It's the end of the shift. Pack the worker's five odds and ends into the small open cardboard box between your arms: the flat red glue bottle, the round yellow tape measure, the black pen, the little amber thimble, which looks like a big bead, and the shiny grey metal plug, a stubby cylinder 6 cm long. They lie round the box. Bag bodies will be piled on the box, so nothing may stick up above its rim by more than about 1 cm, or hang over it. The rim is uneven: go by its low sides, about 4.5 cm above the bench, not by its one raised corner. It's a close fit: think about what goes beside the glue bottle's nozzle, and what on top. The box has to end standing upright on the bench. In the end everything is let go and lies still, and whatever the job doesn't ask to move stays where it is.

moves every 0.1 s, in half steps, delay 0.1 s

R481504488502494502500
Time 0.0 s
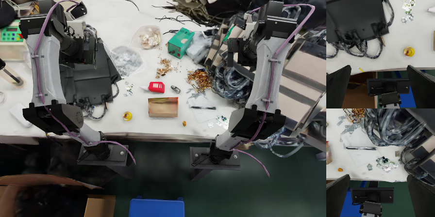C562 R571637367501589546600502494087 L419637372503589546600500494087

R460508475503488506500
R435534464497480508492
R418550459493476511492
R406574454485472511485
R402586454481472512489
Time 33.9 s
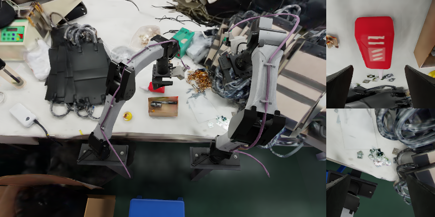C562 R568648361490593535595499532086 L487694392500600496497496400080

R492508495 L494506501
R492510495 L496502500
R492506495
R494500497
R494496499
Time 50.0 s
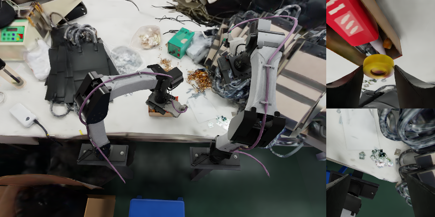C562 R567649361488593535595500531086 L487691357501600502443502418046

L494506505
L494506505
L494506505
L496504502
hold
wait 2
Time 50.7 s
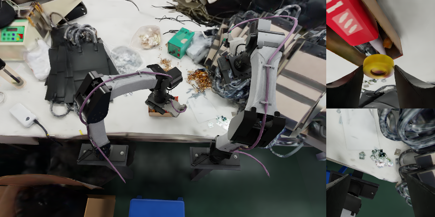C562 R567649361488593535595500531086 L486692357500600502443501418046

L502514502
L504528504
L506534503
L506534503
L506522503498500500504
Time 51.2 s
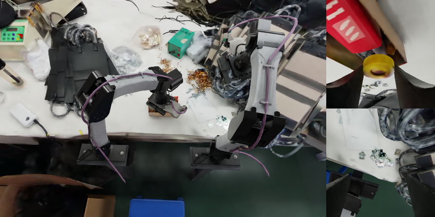C562 R567649361488593535595500531086 L488696358500600502443502418046

L504512502
hold
hold
hold
hold
L506490503502500496514
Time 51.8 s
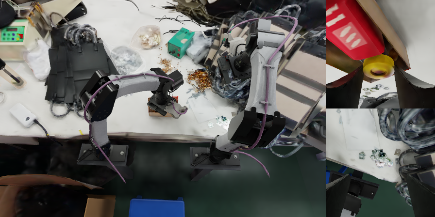C562 R567649361488593535595500531086 L488698359500600502443501418046

L513478507503500492508
L515454509505500490500
L519430510509500487500
L509400507505482486500
L496380504503464484500
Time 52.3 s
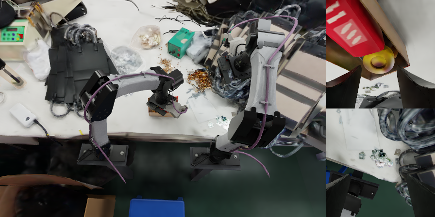C562 R567649361488593535595500531086 L488696359499600501443500418054

L478382506502436476505
L466394507501414468505
L446422501499402468511
L436444498497396468508
L425460489497394468512
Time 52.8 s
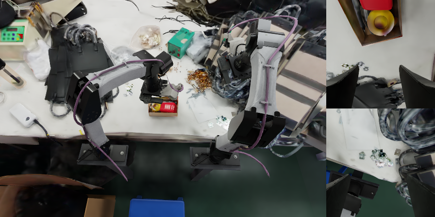C562 R567649361488593535595500531086 L479680361510599502483504402064

L423470487497394468508
L423472487501394470512
L425474491505396469508
L425484494510400473509
L423494497512402479505
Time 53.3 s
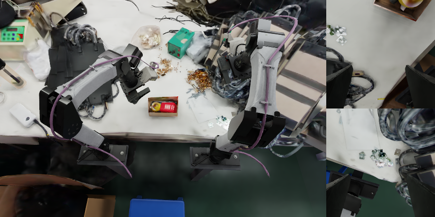C562 R567649361488593535595500531086 L460676362522596517549504413083

L439502495509418483500
L453506494509432487500
L478514496501460492500
L493520495496482496500
L502512498496492498500
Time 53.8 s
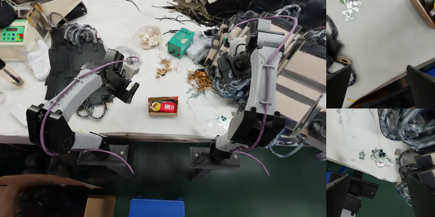C562 R567649361488593535595500531086 L450679361520593530581501441086

L502506496
hold
L502498498
L502498498
hold
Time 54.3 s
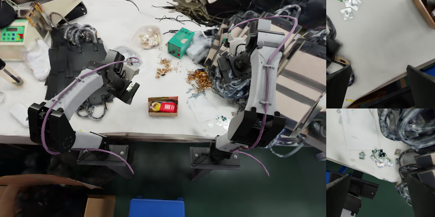C562 R567649361488593535595500531086 L450681361520594529582500442086

L502496498
L502496498
L500496500
hold
hold
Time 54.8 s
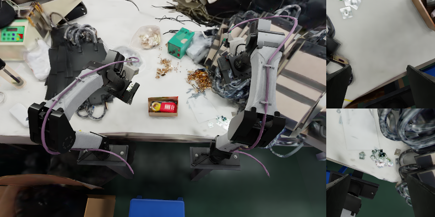C562 R567649361488593535595500531086 L450681361520594528583500444086

hold
hold
hold
hold
hold
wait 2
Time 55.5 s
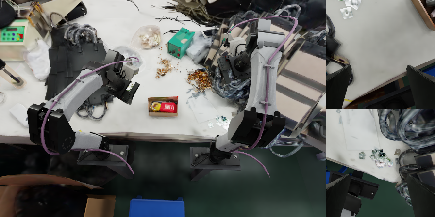C562 R567649361488593535595500531086 L450680361520594529583500444086

hold
hold
hold
hold
hold
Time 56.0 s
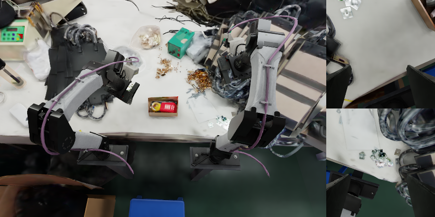C562 R567649361488593535595500531086 L450680361520594529583500444086

hold
hold
hold
hold
hold
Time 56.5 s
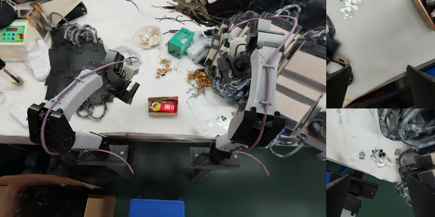C562 R567649361488593535595500531086 L450680361520594529583500444086

done
